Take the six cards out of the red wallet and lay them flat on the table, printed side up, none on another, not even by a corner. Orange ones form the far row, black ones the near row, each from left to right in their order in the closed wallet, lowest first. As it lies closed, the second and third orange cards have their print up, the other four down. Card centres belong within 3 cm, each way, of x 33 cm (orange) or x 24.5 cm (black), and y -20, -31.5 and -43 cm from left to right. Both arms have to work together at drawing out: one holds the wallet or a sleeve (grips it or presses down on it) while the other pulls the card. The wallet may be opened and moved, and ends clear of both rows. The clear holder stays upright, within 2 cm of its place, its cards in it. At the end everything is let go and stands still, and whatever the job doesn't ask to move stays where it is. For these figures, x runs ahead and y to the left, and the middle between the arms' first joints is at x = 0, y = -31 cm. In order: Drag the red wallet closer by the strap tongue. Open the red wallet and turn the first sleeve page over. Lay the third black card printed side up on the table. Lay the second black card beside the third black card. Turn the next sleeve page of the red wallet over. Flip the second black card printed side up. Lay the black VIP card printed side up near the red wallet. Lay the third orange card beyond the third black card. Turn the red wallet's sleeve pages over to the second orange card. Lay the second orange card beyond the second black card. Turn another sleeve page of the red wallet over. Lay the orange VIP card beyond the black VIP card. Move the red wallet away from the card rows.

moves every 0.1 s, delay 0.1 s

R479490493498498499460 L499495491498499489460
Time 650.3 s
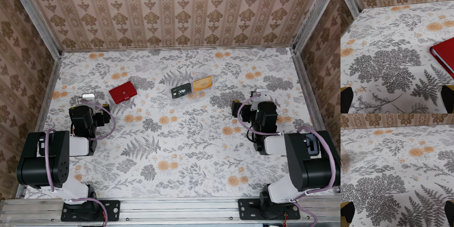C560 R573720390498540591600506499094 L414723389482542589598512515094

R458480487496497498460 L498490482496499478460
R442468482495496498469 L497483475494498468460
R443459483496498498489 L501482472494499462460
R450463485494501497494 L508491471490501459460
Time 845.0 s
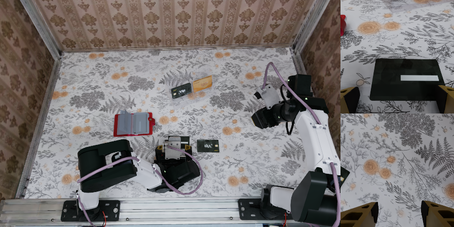C560 R575703363474587542587502549045 L499736350507545589600493495080

L505502497497502500515
L507502498497502500515
L509503498497502500509
L510503498498502500500
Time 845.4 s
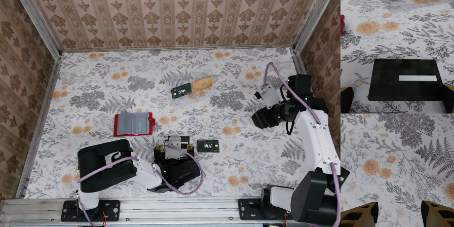C560 R575703363474587542587502549045 L499736350508545589600493495093

L512503498498502500500
L513503498498502500500
L512503498498502500500
L510503499
L508504499
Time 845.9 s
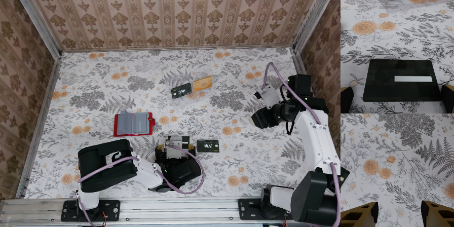C560 R575703363474587542587502549045 L500736351509545589599491494093

L508504498
L508504498
L507504498
L507504498
L507504498
L507504498
L507504498
L507504498
L506504498
L504504498
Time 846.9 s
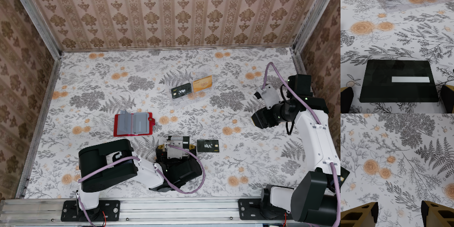C560 R575703363474587542587502549045 L501736351509546589599491494093

L504504499
L504504499
L504504498
L504504498
L504504498
L504504499
L504504499
L504504499
L504504498
L505504498498501503500
L506504498498501503500
L504505498499501504500
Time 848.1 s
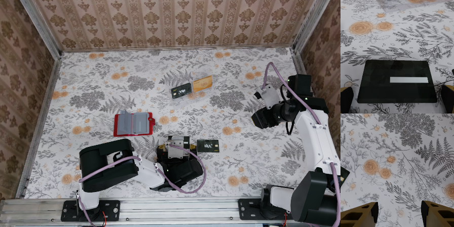C560 R575703363474587542587502549045 L502736351509546588600492494094

L503506498499501505500
L502507498499501506500
L501507497499501507500
L500508497499501507500
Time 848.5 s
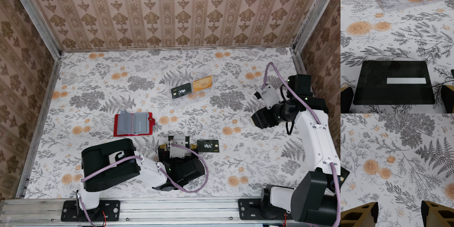C560 R575703363474587542587502549045 L503736351507546588600494495094

L500508496499501507500
L500508496499501506500
L500508496499501505500
L500507496499502504500
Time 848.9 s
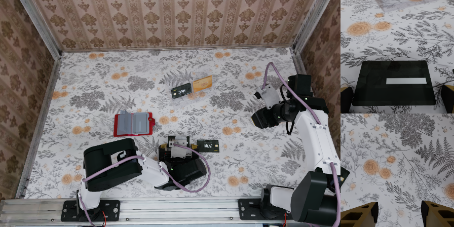C560 R575703363474587542587502549045 L503737351506546588600497495094

L500507496499502504500
L500507496499502504500
L499507496499502504500
L500507496499502504500
L500507496499502504500
L499507496499502504500
L499507496499502504500
L499507496499502504500
L499507496499502504500
L500507496499502504500
L499507496499501503500
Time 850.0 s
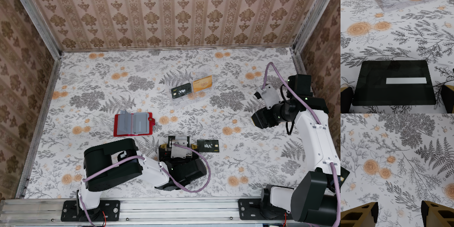C560 R575703363474587542587502549045 L503737351505546589600498495094

L499506496
L499506496
L499506496
L500506496
L500506496
L500506497
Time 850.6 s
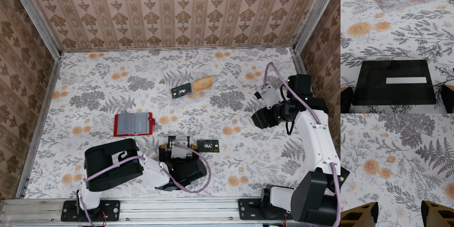C560 R575703363474587542587502549045 L503737351505546589600499495094

L500506497498501502500
L500506497498501502500
L500506497498501502500
L500506497498502502500
L500506497498502502495
L500505497498502502495
L499505497498501502495
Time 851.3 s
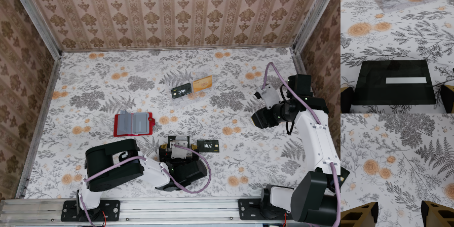C560 R575703363474587542587502549045 L503737351505545589600499495091

L499505497498501502495
L499505497498501502495
L499505498498501502495
L499505498498501502500
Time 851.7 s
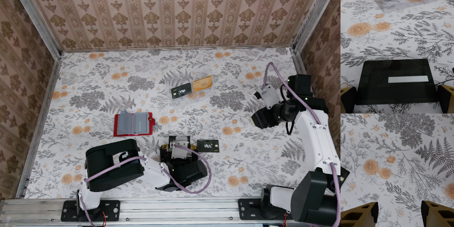C560 R575703363474587542587502549045 L503737351505545589600499495085

L499505498498501502500
L499505498498501502500
L499505498498501502500
L499505498498501502500
L499505498498501502500
L499505498498501502500
L499505498498501502500
L499505498498501502500
L499505498498501502500
L499505498498501502500
L499505498498501502500
L499505498498501502500
L499505498498501502500
L499505498498501502500
L499505498498501502500
L498500498
L498496498
L498491498498501501500
L497487498
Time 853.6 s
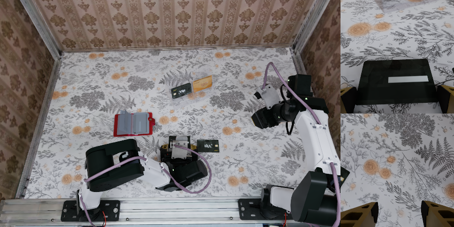C560 R575703363474587542587502549045 L503737351504545589600499496085

L497482498
L497478498
L498479499
L500480501
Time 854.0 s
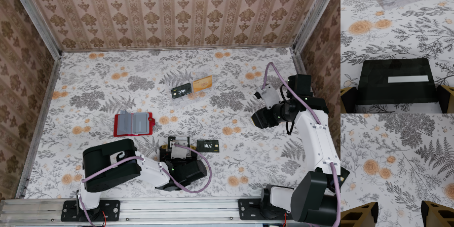C560 R575703363474587542587502549045 L502737350504548587600501494085

L501480502502500497500
L502480502502500496500
L502480502502500496500
L502480502503500496500
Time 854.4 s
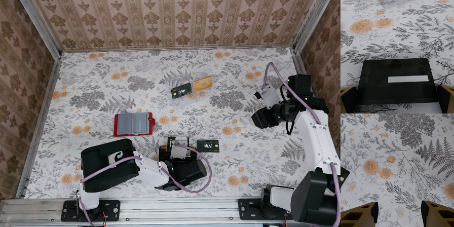C560 R575703363474587542587502549045 L502737350504549587600502494085

L502480503503500496500
L502480503503500496500
L502480503503500496500
L502480503503500496500
L502480503503500496500
L501481503504499496500
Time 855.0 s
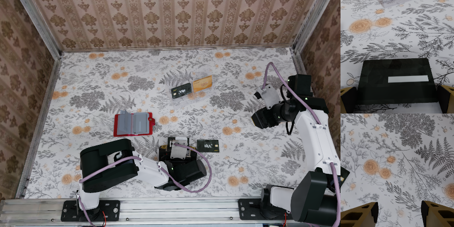C560 R575703363474587542587502549045 L502736350505550586600502493085

L500485503504499497500
L498492503503498499500
L497495503503498500500
L497495503503498500500
